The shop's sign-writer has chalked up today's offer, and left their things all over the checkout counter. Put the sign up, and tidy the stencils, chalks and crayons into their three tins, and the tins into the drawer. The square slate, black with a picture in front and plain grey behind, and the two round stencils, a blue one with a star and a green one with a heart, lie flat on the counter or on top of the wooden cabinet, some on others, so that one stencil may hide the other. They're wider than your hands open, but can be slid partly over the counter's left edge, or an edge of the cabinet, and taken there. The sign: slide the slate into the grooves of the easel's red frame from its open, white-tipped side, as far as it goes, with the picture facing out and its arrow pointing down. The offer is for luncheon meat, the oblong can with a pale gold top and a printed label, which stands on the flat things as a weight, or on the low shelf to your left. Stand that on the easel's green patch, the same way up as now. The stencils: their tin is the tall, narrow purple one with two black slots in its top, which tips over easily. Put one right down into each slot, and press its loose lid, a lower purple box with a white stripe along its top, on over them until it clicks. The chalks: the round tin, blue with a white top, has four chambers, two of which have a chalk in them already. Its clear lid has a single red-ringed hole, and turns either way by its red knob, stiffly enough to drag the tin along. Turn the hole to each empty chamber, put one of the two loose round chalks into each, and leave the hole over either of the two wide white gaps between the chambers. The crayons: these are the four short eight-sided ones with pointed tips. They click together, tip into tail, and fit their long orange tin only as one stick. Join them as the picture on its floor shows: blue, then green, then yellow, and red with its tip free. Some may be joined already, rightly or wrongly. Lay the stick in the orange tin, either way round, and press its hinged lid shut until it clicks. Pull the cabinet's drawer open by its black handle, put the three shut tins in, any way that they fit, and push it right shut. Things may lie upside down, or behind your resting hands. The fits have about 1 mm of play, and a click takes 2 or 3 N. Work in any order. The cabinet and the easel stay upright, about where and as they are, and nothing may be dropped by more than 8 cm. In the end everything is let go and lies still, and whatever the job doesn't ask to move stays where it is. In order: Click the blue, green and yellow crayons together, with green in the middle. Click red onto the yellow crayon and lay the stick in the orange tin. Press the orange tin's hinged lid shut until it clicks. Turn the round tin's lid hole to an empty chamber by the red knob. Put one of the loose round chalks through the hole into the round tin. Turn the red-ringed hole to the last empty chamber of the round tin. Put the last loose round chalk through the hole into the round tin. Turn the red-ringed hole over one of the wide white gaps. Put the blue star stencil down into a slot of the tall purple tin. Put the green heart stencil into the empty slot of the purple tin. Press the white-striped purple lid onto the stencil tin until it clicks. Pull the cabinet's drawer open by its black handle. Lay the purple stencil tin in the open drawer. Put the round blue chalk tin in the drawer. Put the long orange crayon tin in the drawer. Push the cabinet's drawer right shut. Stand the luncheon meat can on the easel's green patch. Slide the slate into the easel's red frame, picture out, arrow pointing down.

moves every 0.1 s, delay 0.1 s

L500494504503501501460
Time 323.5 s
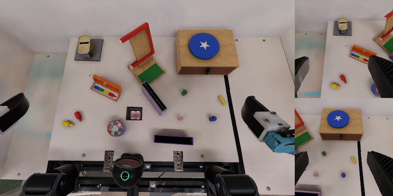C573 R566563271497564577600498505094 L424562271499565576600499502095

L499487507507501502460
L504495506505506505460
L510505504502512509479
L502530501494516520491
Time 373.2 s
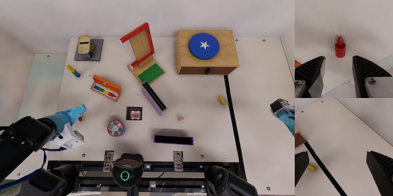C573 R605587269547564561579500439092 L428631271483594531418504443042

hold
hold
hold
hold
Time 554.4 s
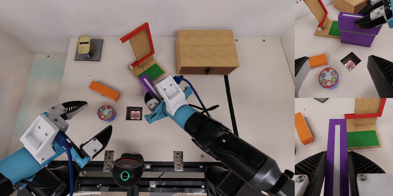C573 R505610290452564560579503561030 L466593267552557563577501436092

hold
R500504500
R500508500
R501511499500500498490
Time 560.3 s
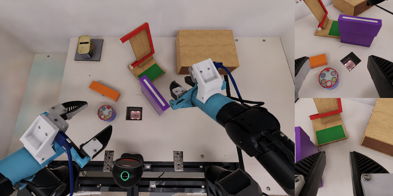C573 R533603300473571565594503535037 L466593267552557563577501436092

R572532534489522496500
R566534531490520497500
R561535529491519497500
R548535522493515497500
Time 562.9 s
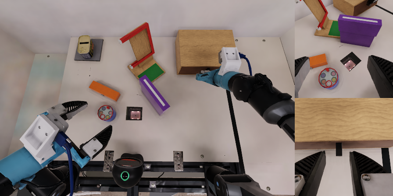C573 R564627319499581558600501501037 L466593267552557563577501436092

R501507506
R500500503
R500499502
hold
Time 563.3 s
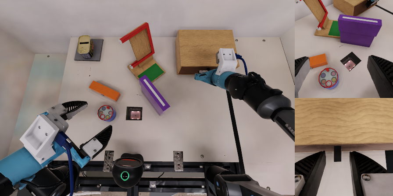C573 R565630320499581558600501501037 L466593267552557563577501436092

hold
R500499501500500500463
R500499501500500500463
R500499501500500500478
R500499501500500500491
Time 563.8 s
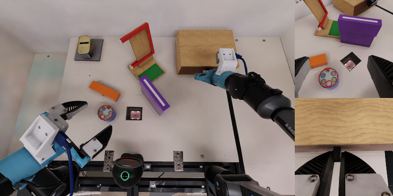C573 R565630320499581558600501501010 L466593267552557563577501436092

R500499501500500500491
R500499501500500500491
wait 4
R499499486
R499500472
R499500459
R499500453
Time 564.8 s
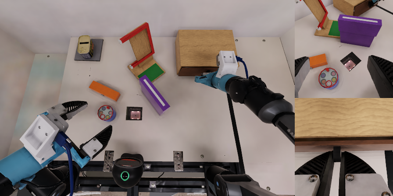C573 R565630314499581558600501501010 L466593267552557563577501436092

R499500451
R499500451
R499500451
R499500452
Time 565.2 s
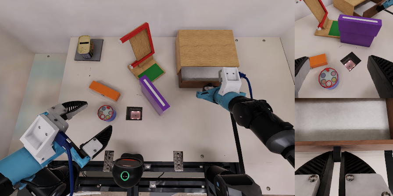C573 R565630299499581558600500501010 L466593267552557563577501436092

R499500456
R499500461
R500500469
R500500476
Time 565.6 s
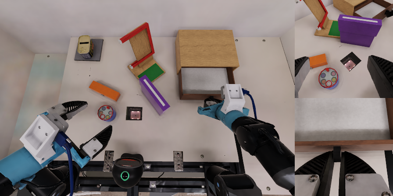C573 R565630286499581558600500501010 L466593267552557563577501436092

R499500481
R500499482
R500499487
R500499492
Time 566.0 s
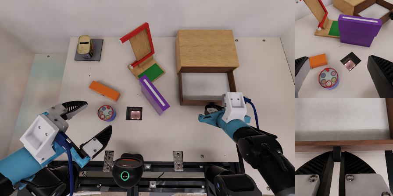C573 R565630281499581558600500501010 L466593267552557563577501436092

R500499496
R500499498
R500499498
R500499498
hold
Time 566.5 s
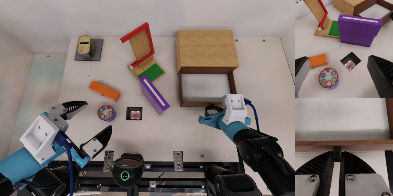C573 R565630281499581558600500501010 L466593267552557563577501436092

hold
hold
hold
R500499500500500500527
R500500500500500500527
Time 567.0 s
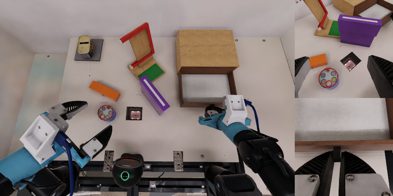C573 R565630280499581558600500501015 L466593267552557563577501436092

R500500500499500500520
R500502500
R500502500
R500502500
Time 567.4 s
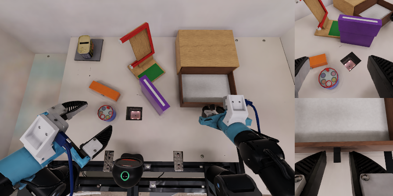C573 R565630281499581559600500501035 L466593267552557563577501436092

R500502499
R500491495
R500479492
R500469489
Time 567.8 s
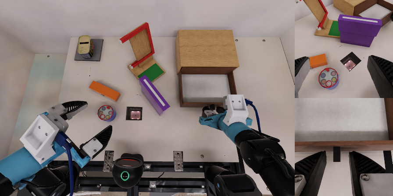C573 R565628279500582558600500501035 L466593267552557563577501436092

R499465489
R499477491
R499489495
R499497497
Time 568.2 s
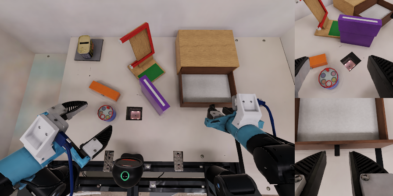C573 R566620277500582558600500500035 L466593267552557563577501436092

R498498499
R498497500
R498497500
R499498500
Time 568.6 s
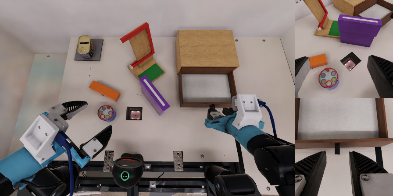C573 R566619277500582557600500501035 L466593267552557563577501436092

hold
hold
hold
hold
R491485500508496501515
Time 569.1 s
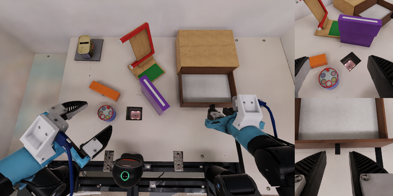C573 R566619277500582558600500501035 L466593267552557563577501436092

R483470501515492502515
R456473496518481506508
R433483491517471509500
R419497482513464511500
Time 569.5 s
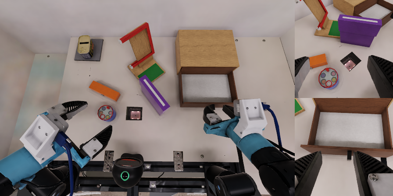C573 R553610276483569570598504519049 L466593267552557563577501436092

R416503475510462511500
R419507466507463511500
R423508460505463510500
R428516458505467509500
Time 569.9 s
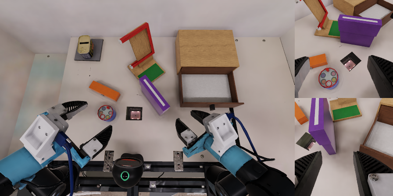C573 R529610266449560562582512556049 L466593267552557563577501436092

R431524459505470507500
R469526495508492501500
R501520526511510499500
R518513536511517497500
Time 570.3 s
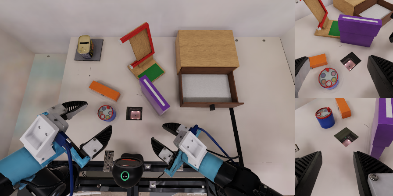C573 R510617257431551550564513575049 L466593267552557563577501436092

R525506536510519494500
R529503537509520492500
R524504527506515493500
R514502516504508496500
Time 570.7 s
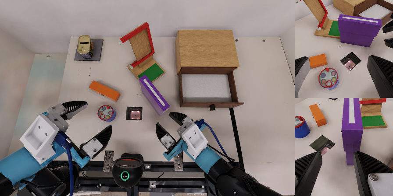C573 R516618268443548566578505563049 L466593267552557563577501436092

R506502506502503497500
R503503502501501497500
R503503502501501497500
R502502502
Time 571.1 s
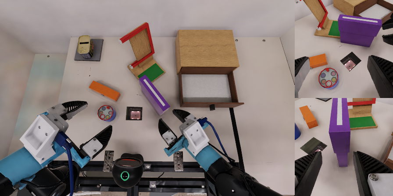C573 R518618270447548570580503559049 L466593267552557563577501436092

R502501502
hold
hold
hold
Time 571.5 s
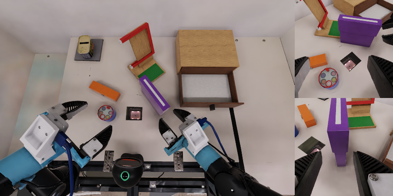C573 R519618270448549570581501559049 L466593267552557563577501436092

R497505505
R494510509
R491513512
R490512513
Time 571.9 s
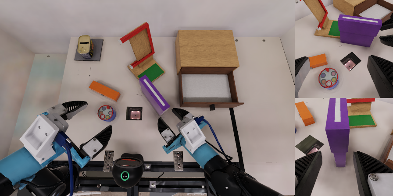C573 R518621272449550570581500559049 L466593267552557563577501436092

R490513512501499502500
R490512513
R490512513
R490512513
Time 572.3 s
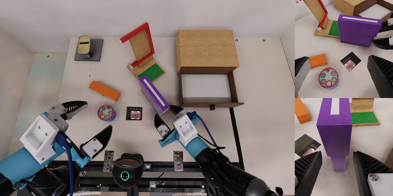C573 R515628276449550570581500559049 L466593267552557563577501436092

R490512513501499501500
R490512513
R493507509
R496501505
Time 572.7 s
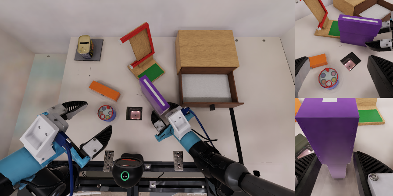C573 R512632280449550570580499560049 L466593267552557563577501436092

R499498501
R500498500
R500499500500500501463
R500499500500500501463
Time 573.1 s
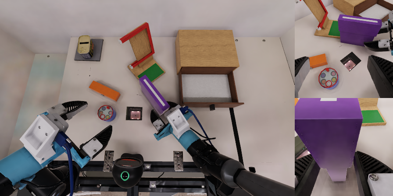C573 R512632281449550570580499560043 L466593267552557563577501436092

R500499500500500501476
R500499500500500500489
R500499500500500500489
R500500500500499500489
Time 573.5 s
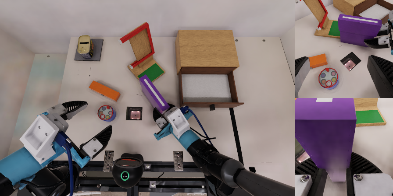C573 R512632281448550570580500560024 L466593267552557563577501436092

hold
hold
hold
hold
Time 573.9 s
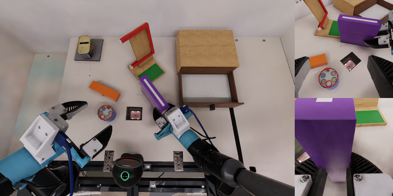C573 R511632281448550569580500560024 L466593267552557563577501436092

R501488498 L512494489500506498460
R502478497 L523488477500512495460
R498473498507491498490 L506482491496498489471
R491470501514481498490 L483478510491481483490
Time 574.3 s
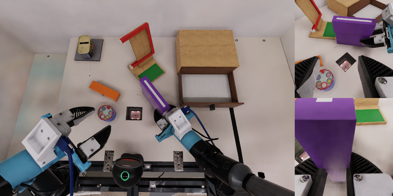C573 R513630279448552567579499562024 L470591263558556559572498431053

R484466503522470496490 L456483531488464481500
R483471499519473497490 L465489524492473486500
R480467496522467497490 L457494527491470487500
R479463498524464498490 L463495522487469482500
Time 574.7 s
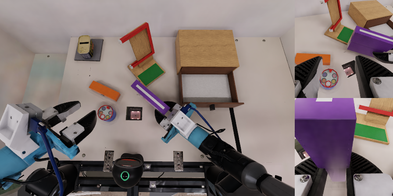C573 R511625279434546559560484579024 L458587271546554571589480458051

R477458499527459498490 L465495521482466475500
R477463495524462498490 L499496502475476465500
R481470493519467498490 L529496485472487459500
R488480496511480500490 L542498477469492457500
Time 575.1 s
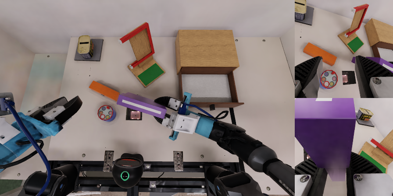C573 R506616278416537539522459588024 L450585276537556574586450495051

R493487498505490502490 L540501478466491458500
R496491500501497503490 L529506489464486462500
R497492502500500504490 L519510498462482465500
R497491503500500504490 L514514507460481469500
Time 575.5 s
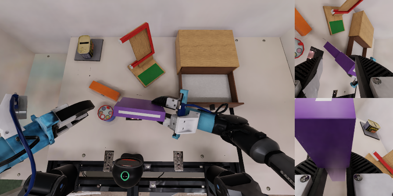C573 R505614277412537530510452587024 L462587271556559557549420534051

R497491504500501504490 L514518510459482470500
R498492504500501503490 L519522512459487475500
R499494503 L524525513459491479500
R499496502 L527525514466498486500
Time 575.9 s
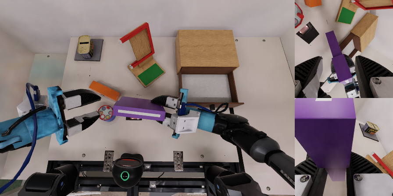C573 R504612277411535530510453587024 L466593275564563543520432570051

R499498501 L529525513473503492500
L522516507484505496500
L513506501492503498500
L506500497497502498500
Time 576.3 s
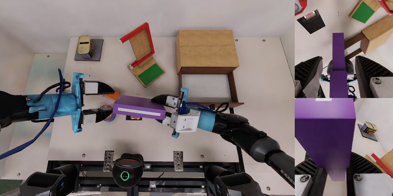C573 R504612278411534531512453588024 L472601280570567525514452587051

L504499496498502498500
L504500496
L503500496
L502500497
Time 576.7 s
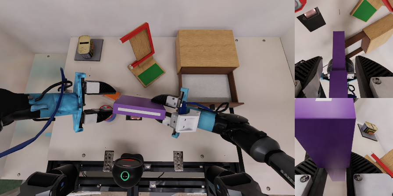C573 R504612278411534531512453588024 L473601280571567523515454587051

L501500498
hold
hold
hold
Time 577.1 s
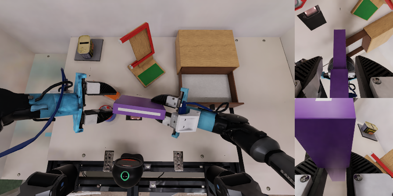C573 R504612278411534531512453588024 L474601279571566523515454587051

hold
L504506503
L509511506500499500500
L514515507
L516517507
L517517506
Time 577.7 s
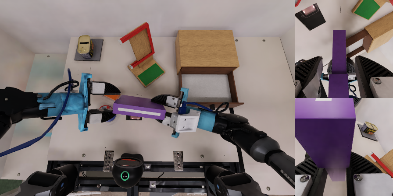C573 R504612278411534531512453588024 L478605280572566522515454588051

L518516505500500500500
L511512504
L505507502
L501504501
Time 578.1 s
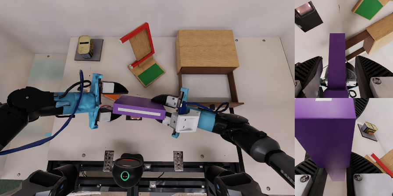C573 R504611278411534531512453587024 L482608282572566522515454588051

L500503499
L500503499
L500503500
L500503500
hold
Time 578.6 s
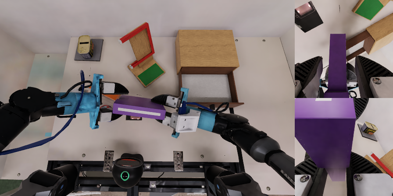C573 R504612278411534531512453587024 L482609282572566522515454588051

L499501500500500500462
L500500500500500500462
L500500500500500500475
L500500500500499500487
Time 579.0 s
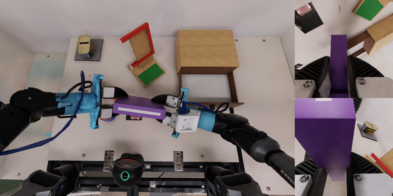C573 R504611278411534531512453587024 L482609282572566522515454587026

L500500500500499500488
L500500500500500500488
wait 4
R500500500500500500520
R500500500500500500520
R500501500500500500514
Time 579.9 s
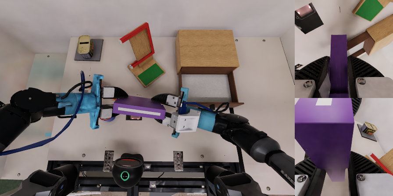C573 R504611278411534531512453587035 L482610282571566522515454588026

R501504500 L501496501
R502505500 L501495501
R502505499 L501496501
R501504499 L501496501
R512501496 L501496501
R523498492 L501496501
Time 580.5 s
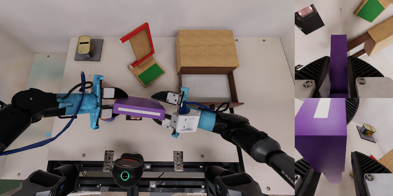C573 R504610278411533531513452587042 L482610282571567522515454588026

R530495488 L500498500
R530493483
R519496485
R508499489
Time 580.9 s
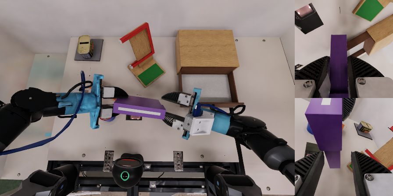C573 R514607276411533532513451586042 L482609282572566522515454588026

R502501493
R500502495
R500502495
R500502496
